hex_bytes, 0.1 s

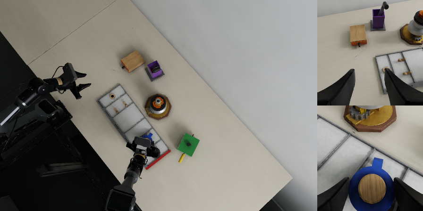R -61 1346 84, 22 76 61, 94 0 -33, 66. L -338 1160 356, 66 67 34, 45 1 -89, 45. Camera 1387, 0 98 20, 100 0 0

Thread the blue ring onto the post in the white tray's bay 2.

8048007FC8008008006598008008008008008008B2
